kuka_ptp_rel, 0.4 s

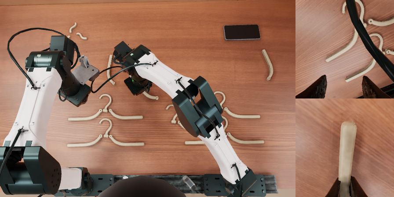R joints 42 140 115 -66 1 7, 351 59 27, -1 -1 -100, 57 -82 0, 11. L joints 0 89 76 -76 -1 34, 271 254 170, 0 0 -100, -56 -83 0, 39. Camera 13 11 930, 31 3 -95, 0 -100 -3

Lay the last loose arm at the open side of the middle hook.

R: PTP_REL {A1 2.48, A2 -10.07, A3 -15.34, A4 4.37, A5 -0.11, A6 -11.88}
R: GRIP(0.0)
L: GRIP(39.4)
